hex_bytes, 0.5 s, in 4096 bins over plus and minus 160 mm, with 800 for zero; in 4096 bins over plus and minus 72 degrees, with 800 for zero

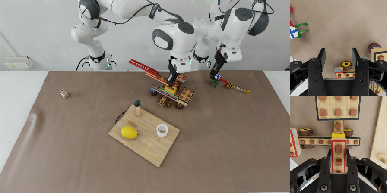R 154 718 621, -3 100 2, -54 0 -84, 31. L 385 677 647, 0 100 0, -63 0 -78, 49. Camera 897, 0 81 59, 100 -1 0

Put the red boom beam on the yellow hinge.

7FB8038198027F17F8FFD8008008008008008006EE
